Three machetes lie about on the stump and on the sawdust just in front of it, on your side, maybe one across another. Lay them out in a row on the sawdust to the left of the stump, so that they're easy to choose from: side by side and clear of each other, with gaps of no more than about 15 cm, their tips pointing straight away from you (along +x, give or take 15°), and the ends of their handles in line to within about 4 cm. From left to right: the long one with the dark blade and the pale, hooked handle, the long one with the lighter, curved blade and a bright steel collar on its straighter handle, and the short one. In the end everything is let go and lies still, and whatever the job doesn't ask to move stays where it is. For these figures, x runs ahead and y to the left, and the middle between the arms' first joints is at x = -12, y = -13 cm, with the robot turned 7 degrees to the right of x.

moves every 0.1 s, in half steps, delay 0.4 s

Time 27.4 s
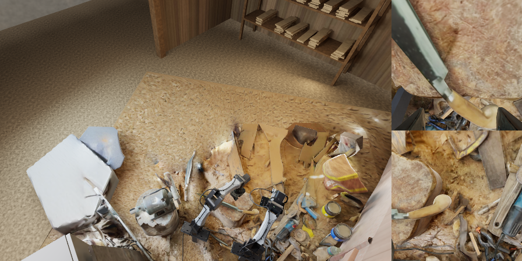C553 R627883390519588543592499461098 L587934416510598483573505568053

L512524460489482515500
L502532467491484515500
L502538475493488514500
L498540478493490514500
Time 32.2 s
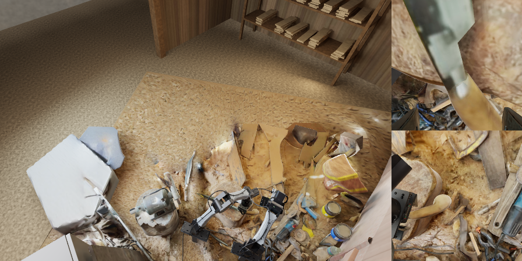C553 R627883390519588543592499461098 L597953400506596473559518579062

L513514501
L512514499
L510518499
L508518498
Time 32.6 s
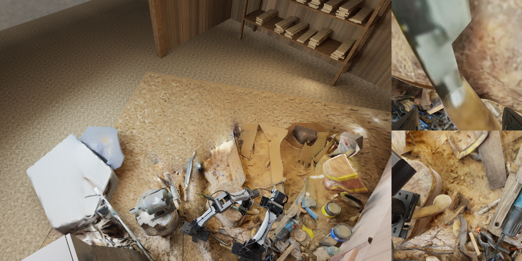C553 R627883390519588543592499461098 L598956399507596474559518579062

L509512502
L511506503
L511502503
L509502502
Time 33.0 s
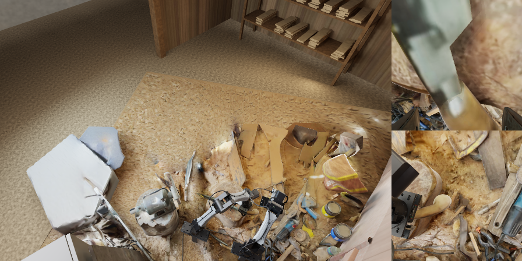C553 R627883390519588543592499461098 L598958399507596474559518579062

L509500502
L509500502
L509500502
L509500504
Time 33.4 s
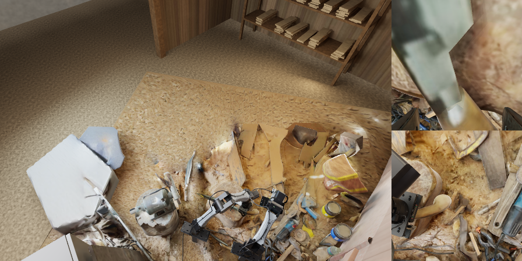C553 R627883390519588543592499461098 L598959399507596474558518579062

L509500502
L509500502
L509500502
L509500502
L509500502
L509500502
L509500502
L509500502
L509500502
L509500502501500496460
L509500502501500496460
L504500501501500498460
L504500501501504496468
L502500500500502498468
L504500499500502498468
L504500499500508498490
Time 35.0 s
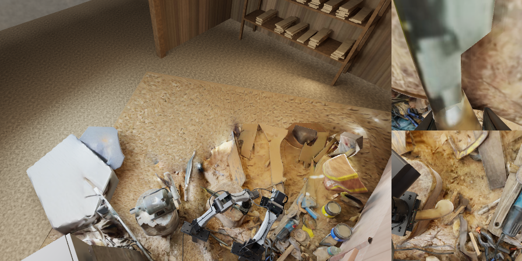C553 R627883390519588543592499461098 L599959399507597475558516580033

L504500499500516498490
L506498499500526498490
L505496497500536498490
L505496497500546498490
L505494495500552498490
L504494493500552498490
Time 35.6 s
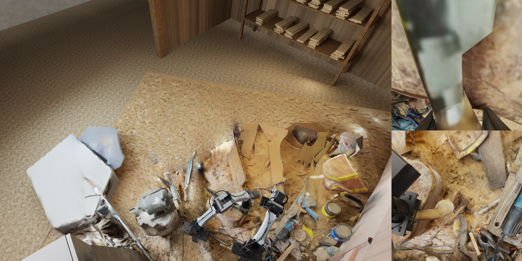C553 R627883390519588543592499461098 L599959399506597475562516577033

L504492493500552498490
L502492493500546498490
L500490494498542499490
L499490494498534499490
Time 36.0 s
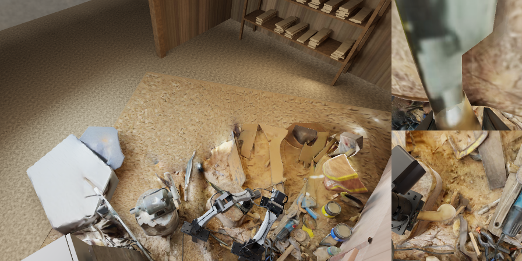C553 R627883390519588543592499461098 L600959399502596474574516565033

L499490496498530499490
L499490496498522499490
L499490496498516499490
L499490496498510499490
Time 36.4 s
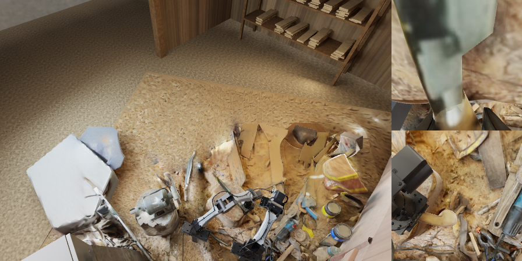C553 R627883390519588543592499461098 L601959398497596473585516550033

L500490498498508500490
L500490498498508500490
L500490498498508500490
L501490498498508499490
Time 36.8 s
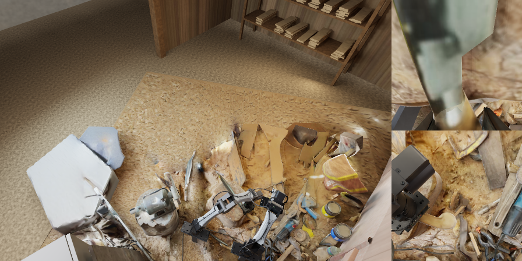C553 R627883390519588543592499461098 L601959398496596473588516545033

L501490498498506499490
L501490498498506499490
L500490498500506498490
L500490498500506500490
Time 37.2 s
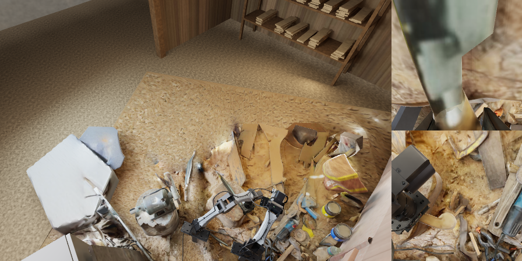C553 R627883390519588543592499461098 L601959398496596473588516545033

L500490498500506500490
L501490498498506499490
L501490498498506499514
L501490498498506499510
L501490498498506499509
L500490498
L500492498
L498492499
L497494497497496505500
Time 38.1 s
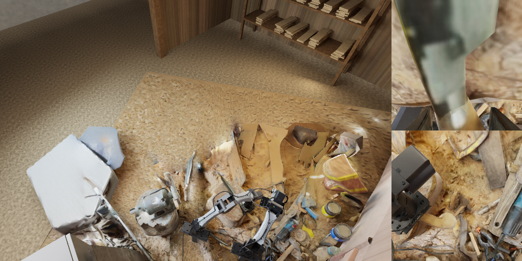C553 R627883390519588543592499461098 L601959398496596473588516544043

L500496498498490509500
L501500498496480516500
L501502496495472522500
L497504495494468524500
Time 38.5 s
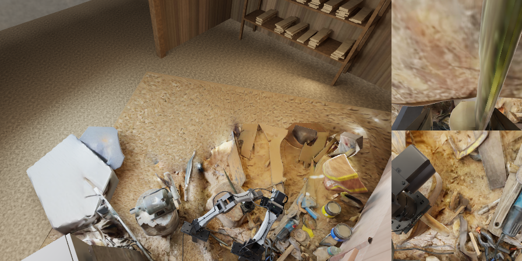C553 R627883390519588543592499461098 L601959398496596473589516543043

L492504494494468526500
L490506492494472524500
L490508492493476520500
L488508495496482516500
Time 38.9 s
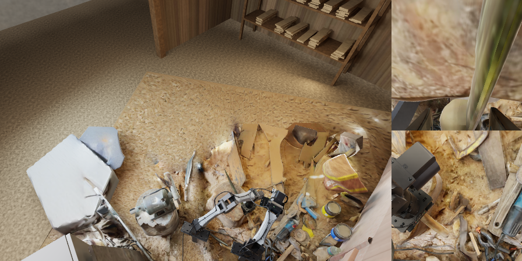C553 R627883390519588543592499461098 L602959398492596472583522551042

L488510495497488511500
L486510495497492511500
L486510495496496509500
L486510495496496509500
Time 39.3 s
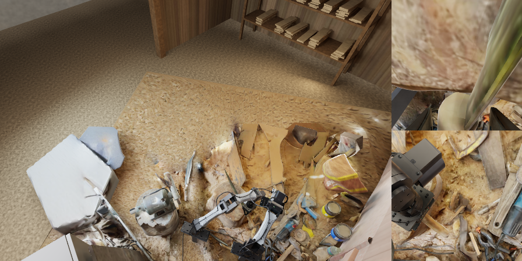C553 R627883390519588543592499461098 L603959398489595469575528559042

L486510495496496509500
L486510495496496509500
L486510495496496509500
L486510495496498509500
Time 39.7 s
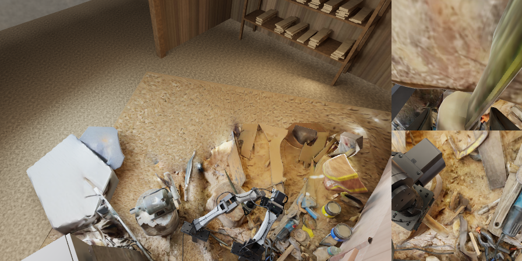C553 R627883390519588543592499461098 L603959398489594469574529561042

L486510495496498509500
L486510495496498509500
L486510495496498507500
L486510495496498507500
L489500497501500504514
L493492498509502502514
L500478502519508493508
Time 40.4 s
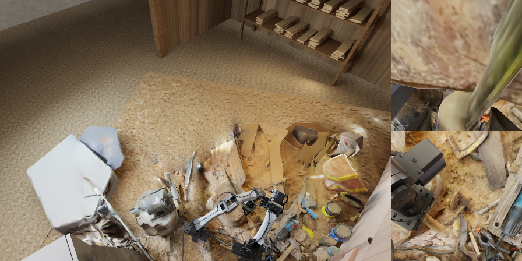C553 R627883390519588543592499461098 L603959398489594469574529561042

L510464508529512484500
L512462507535516475500
L515458509537518466500
L519458512541522457500
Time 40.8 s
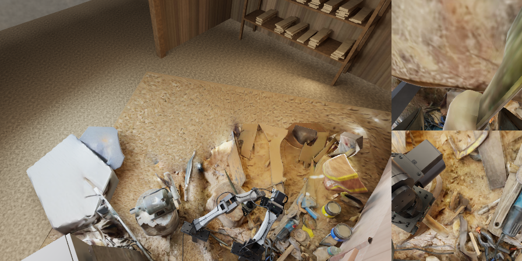C553 R627883390519588543592499461098 L602958397487594470574530561056

L527460516541524452500
L529466515541524450500
L533468514541526450500
L533468514541526450500
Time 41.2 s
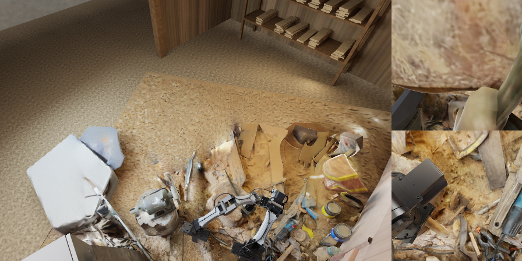C553 R627883390519588543592499461098 L599957394491598484580517557056

L535466514541526450500
L536464513539526451500
L536462513538524453500
L538460513534522456500
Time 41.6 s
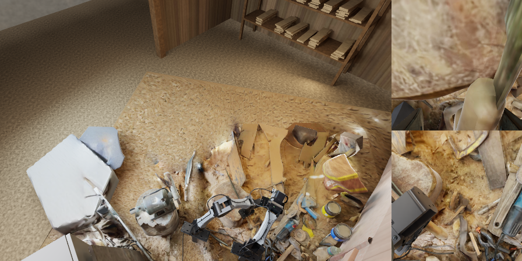C553 R627883390519588543592499461098 L598957393507600500588494548056

L538458513533520459500
L536458513528516464500
L535458514525512467500
L533460516518508473500
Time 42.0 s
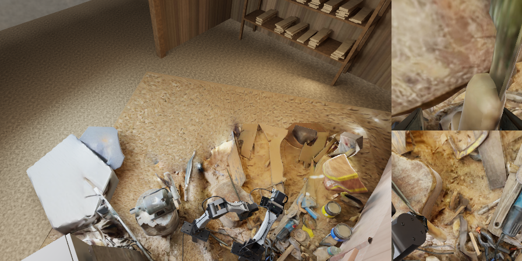C553 R627883390519588543592499461098 L597958391524596513590473534056

L529460517515506478500
L527462516512504481500
L522464513510504483500
L520464513511502485500
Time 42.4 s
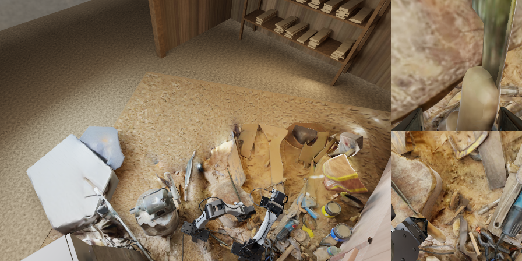C553 R627883390519588543592499461098 L598957391532593518589464527056

L519464512509502485500
L520464513509502485500
L520464513509502485500
L519464512509502485500
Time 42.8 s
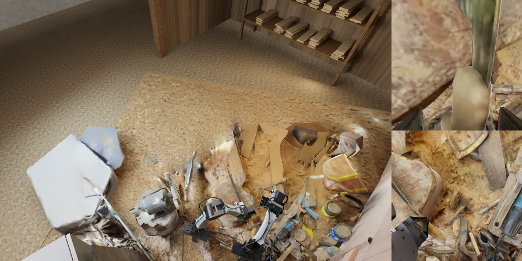C553 R627883390519588543592499461098 L599957391533592519589463526056

L519464512509502485500
L519464512509502485500
L520464513509502485500
L519464512509502485500
L517468510509502487500
L515472509508502490500
L513474509506502490500
L512474507506502490500
L512474507506502490500
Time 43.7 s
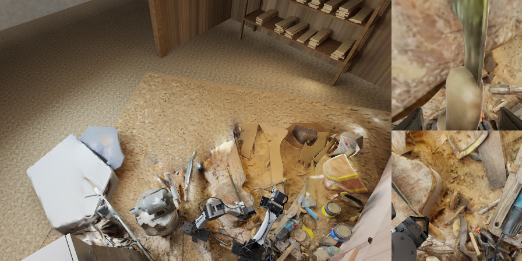C553 R627883390519588543592499461098 L600956392535591520588461525056

L512474507506502490500
L512474507506500490500
L512474507506500490500
L510478508504500491500
L510484506504500493500
L507486504502500493500
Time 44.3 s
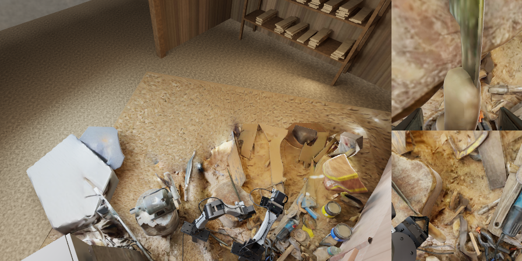C553 R627883390519588543592499461098 L600955392536591521588460525056

L507486504502502493500
L507486504503500495500
L507486502503502495500
L507486502502502493500
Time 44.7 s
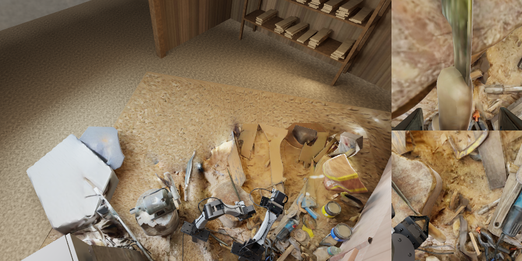C553 R627883390519588543592499461098 L600955392537591521588459524056

L507486504502500493500
L507486502502500493500
L509484502502500493500
L507484504502500493500
L507484504503500495500
L507498496502500493500
L505510488502500493500
L505514488503500495500
L511516493
L517514502502498493500
L514520507501496496500
L510524506
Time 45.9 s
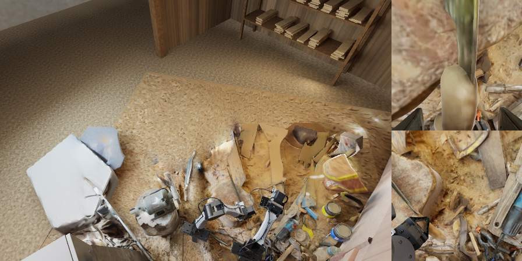C553 R627883390519588543592499461098 L600956391537590521588459523056

L507526504
L508526506
L506530507
L504526507
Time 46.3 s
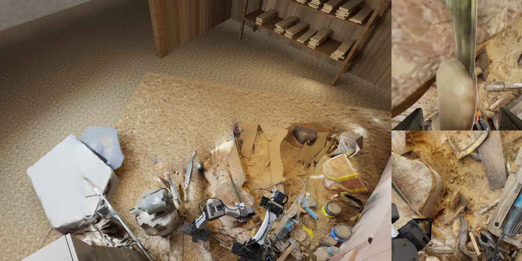C553 R627883390519588543592499461098 L602957390540589521587456522056

L502520508
L498518507
L496516507
L496516507
